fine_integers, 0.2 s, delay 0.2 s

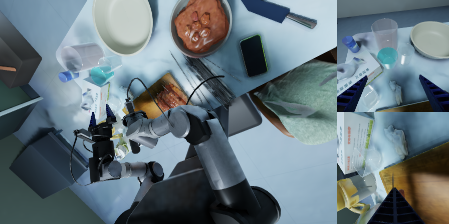R 334 217 85, 35 52 -78, -32 -71 -63, 1. L 443 230 240, 83 -10 -56, -13 -99 -2, 103. Camera 392 -399 787, -19 51 -84, -60 -74 -32
33356,21677,8547,-24195,5646,-3145,134,44326,22986,23951,27293,-1981,14586,10340

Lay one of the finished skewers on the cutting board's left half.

33613,23095,6417,-24004,5900,-3070,0,44325,22986,23950,27293,-1981,14585,10340
